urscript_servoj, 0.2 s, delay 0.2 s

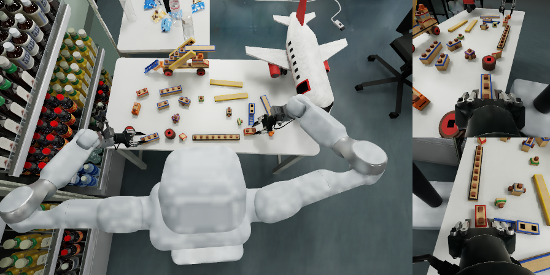R joints 36 16 -92 94 32 0 -59, 393 -296 45, -3 50 -87, 100 5 -1, 41. L joints -35 -4 97 -100 -45 -2 46, 387 279 46, 20 -68 -71, -96 -27 -1, 41. Camera -27 -25 1216, 32 -1 -95, -6 -100 -1
servoj([0.6339, 0.2757, -1.6088, 1.6421, 0.5652, -0.0030, -1.0305]) # right
rq_move(137) # right
servoj([-0.6100, -0.0685, 1.6887, -1.7439, -0.7837, -0.0432, 0.8114]) # left
rq_move(138) # left

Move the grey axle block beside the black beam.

servoj([0.7027, 0.3535, -1.5867, 1.6627, 0.4255, 0.0385, -1.0998]) # right
rq_move(121) # right
